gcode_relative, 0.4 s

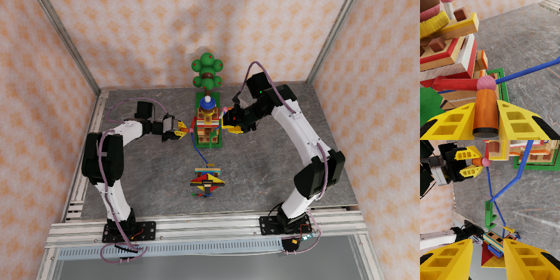R 294 -84 267, 4 69 -72, 1 -73 -69, 31. L 380 89 127, 6 -94 -33, -96 3 -26, 20. Camera -175 4 956, 52 -3 -85, -5 -100 0

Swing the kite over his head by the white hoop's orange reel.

T1 G91 G1 X0.0 Y0.0 Z0.0 A0.0 B0.0 C0.0 S29.9
T2 G91 G1 X1.7 Y-0.5 Z-15.9 A-0.2 B-0.6 C0.0 S13.8
